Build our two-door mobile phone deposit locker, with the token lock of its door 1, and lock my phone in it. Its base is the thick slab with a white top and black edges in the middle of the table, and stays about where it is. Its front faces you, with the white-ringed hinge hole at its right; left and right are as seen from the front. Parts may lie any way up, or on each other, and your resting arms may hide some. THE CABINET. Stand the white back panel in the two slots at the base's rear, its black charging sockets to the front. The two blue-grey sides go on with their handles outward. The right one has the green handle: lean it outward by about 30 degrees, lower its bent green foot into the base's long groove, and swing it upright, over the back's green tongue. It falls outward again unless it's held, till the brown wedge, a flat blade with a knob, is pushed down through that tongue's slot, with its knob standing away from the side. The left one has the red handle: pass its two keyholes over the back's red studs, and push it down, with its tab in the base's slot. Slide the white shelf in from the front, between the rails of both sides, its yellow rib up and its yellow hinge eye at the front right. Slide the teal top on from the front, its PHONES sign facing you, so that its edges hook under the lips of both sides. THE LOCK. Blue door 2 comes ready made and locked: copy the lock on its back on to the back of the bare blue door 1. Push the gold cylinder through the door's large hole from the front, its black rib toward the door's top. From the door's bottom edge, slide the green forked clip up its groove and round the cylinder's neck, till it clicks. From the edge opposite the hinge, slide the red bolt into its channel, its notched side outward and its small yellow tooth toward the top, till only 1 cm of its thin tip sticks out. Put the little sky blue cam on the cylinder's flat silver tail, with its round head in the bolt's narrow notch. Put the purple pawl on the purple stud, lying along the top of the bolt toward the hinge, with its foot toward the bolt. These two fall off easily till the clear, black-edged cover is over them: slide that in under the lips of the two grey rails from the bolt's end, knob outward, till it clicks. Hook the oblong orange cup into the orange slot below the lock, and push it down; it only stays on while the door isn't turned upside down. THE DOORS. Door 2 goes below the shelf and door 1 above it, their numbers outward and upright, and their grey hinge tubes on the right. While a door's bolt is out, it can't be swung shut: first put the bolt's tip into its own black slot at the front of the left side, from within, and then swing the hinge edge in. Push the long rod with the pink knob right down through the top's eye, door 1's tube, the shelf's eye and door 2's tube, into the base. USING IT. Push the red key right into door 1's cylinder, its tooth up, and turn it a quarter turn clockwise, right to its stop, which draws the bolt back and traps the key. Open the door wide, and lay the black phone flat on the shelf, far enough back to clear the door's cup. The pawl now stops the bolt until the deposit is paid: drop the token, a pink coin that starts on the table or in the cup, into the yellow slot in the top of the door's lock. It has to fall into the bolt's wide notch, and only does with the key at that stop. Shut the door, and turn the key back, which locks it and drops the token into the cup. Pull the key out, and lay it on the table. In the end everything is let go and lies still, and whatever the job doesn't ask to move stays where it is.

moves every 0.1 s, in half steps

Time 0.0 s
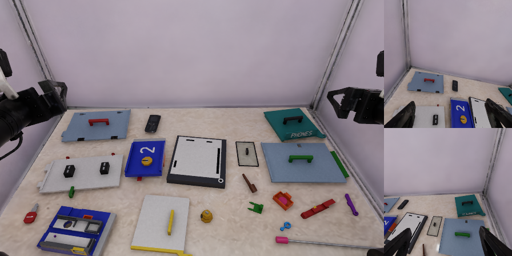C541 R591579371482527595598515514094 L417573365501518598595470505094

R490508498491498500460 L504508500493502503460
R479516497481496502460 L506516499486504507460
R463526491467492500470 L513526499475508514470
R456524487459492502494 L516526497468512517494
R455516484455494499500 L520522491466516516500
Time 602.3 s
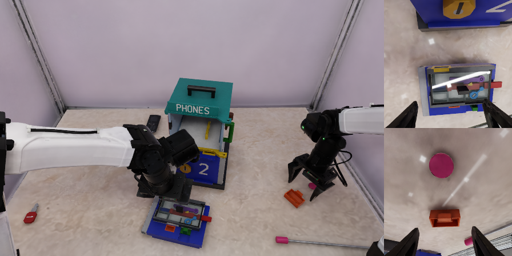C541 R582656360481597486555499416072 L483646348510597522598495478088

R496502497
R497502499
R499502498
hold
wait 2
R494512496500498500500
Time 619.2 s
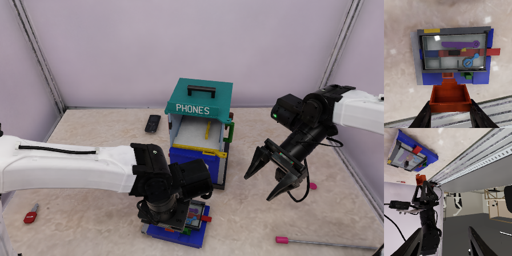C541 R536614331431556453559504419061 L483644329500597523597505478050

L488550503497496512490
L488552503497498512490
L489552505497498512490
L491546504496498511490
L491538504496498511490
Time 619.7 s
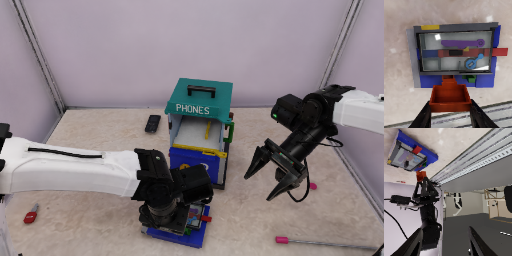C541 R536614331431556453559504419061 L483647329500597522598505479050

L488534503496498511490
L488530503497498512490
L486530504497498512490
L486530504497498512490
L488528503498498510490
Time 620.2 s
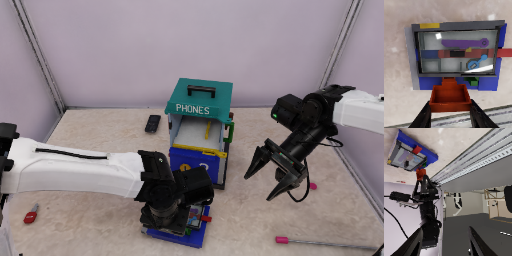C541 R536614331431556453559504419061 L483650330497598521598507479050

L490516502499500507490
L494506501
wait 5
L498502501
L496506502
L496508500
L496510502
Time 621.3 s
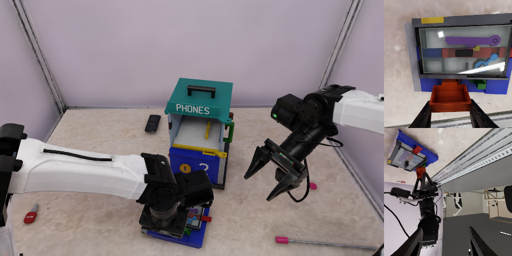C541 R536614331431556453559504419061 L481652329494598520597510480050

L501510502500500500490
L504510505
L506508504
L506506504
L509506500
L510506498
L511506495
L511506495
L513506494
L513506494
L512506492
L514506491
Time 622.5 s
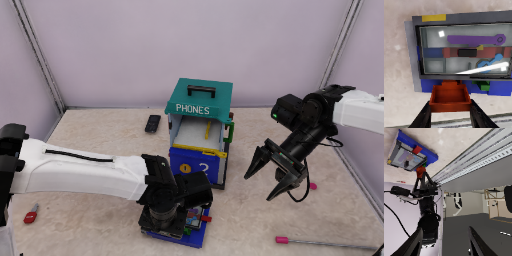C541 R536614331431556453559504419061 L481653329494598520597510480050

L514506491
L515506491
L515506491
L515506491
L515506491
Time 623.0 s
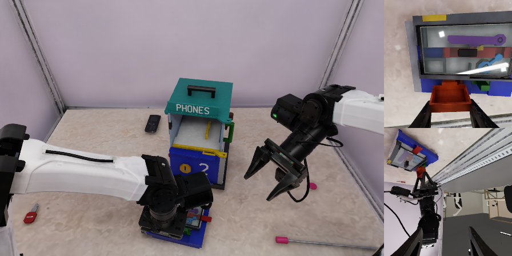C541 R536614331431556453559504419061 L481653329493598521597511481050

L515506491
L514506491
L514506491
L513504494496502495490
L513504494496502495490
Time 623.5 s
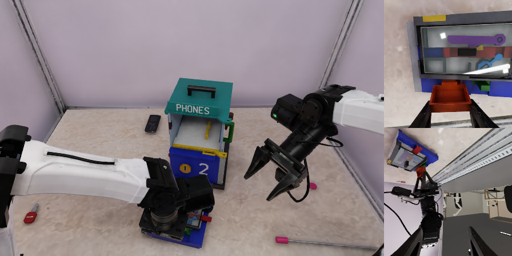C541 R536614331431556453559504419061 L481653329492597523597512480050

L513504494496502495490
L513504494496502495490
L513504494496502495490
L513504494496502495490
L513504494496502495490
L513504494496502495490
L513504494496502495490
L513504494496502495490
L513504494496502495490
L510502498496500495490
L509502500494500496490
L506502499494500496490
L504500500494500496490
L504500500493500494490
L504498500493500494490
L509498496493502494490
L512500492493502494490
L514500491493502494490
L514500491493502494490
L513500494493500494490
L513500494493500494490
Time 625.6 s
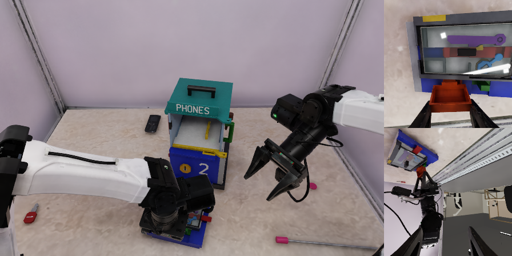C541 R536613331431556453559504419061 L481653329492597523597513480050

L513500494493500494490
L511500495493502494490
L508500494496502495490
L506498495
L506500495
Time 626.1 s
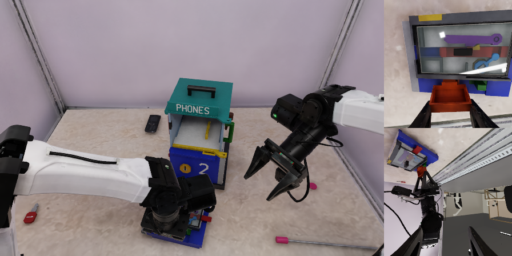C541 R536613331431556453559504419061 L482653329493597522597511480050

L505500496
hold
L503500496
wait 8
L503500496
L505500497497500499490
L505500497
L507500497496500500490
hold
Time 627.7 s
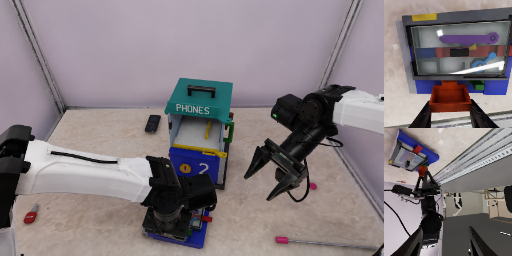C541 R536613331431556453559504419061 L484654328495598519598509480050

hold
L495498503
L495498503
L495498503
L495498503
